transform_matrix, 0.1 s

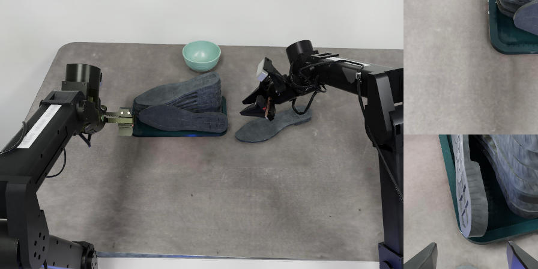R 452 -36 102, 9 77 -63, 98 -19 -9, 41. L 324 302 168, 63 4 -77, 1 -100 -4, 86. Camera -318 63 822, 68 1 -73, 2 -100 0
right matrix: 0.194 0.977 0.094 0.452 0.603 -0.194 0.774 -0.036 0.774 -0.093 -0.627 0.102; gripper: 0.041
left matrix: 0.774 0.014 0.633 0.324 -0.017 -0.999 0.044 0.302 0.633 -0.045 -0.773 0.168; gripper: 0.086

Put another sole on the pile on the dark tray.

right matrix: 0.174 0.985 0.001 0.457 0.606 -0.108 0.788 -0.022 0.776 -0.137 -0.616 0.090; gripper: 0.040
left matrix: 0.763 -0.004 0.647 0.324 -0.028 -0.999 0.027 0.300 0.646 -0.038 -0.762 0.169; gripper: 0.087
